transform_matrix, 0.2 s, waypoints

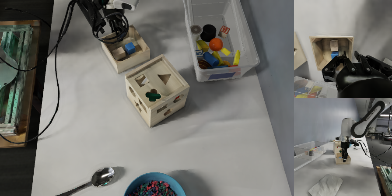R 468 55 44, -1 0 -100, -45 89 1, 40. Camera 533 -614 842, 3 45 -89, 100 -7 0
matrix: -0.893 -0.450 -0.006 0.468 -0.450 0.893 0.003 0.055 0.004 0.006 -1.000 0.044; gripper: 0.040

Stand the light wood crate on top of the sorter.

matrix: -0.902 -0.431 -0.006 0.466 -0.431 0.902 -0.002 0.055 0.006 0.001 -1.000 0.041; gripper: 0.039
